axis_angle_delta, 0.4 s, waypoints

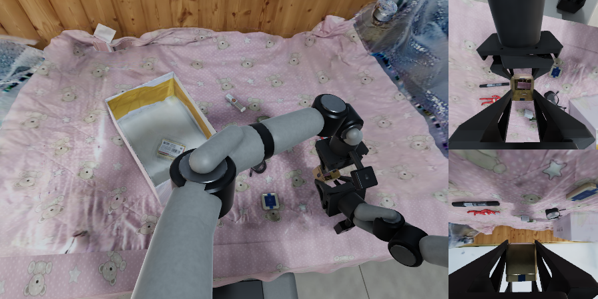R 373 -217 115, 81 23 -54, -28 96 0, 47. L 385 -212 177, -17 -7 -98, -25 97 -3, 37. Camera 116 117 856, 43 -8 -90, -6 -100 6

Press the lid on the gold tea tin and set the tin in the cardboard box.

right position: 0.0 0.2 0.1; rotation: 0.96 0.25 -0.07 0.5; gripper: 3.4
left position: -1.1 8.4 2.2; rotation: 0.15 0.09 -0.99 4.4; gripper: 6.2
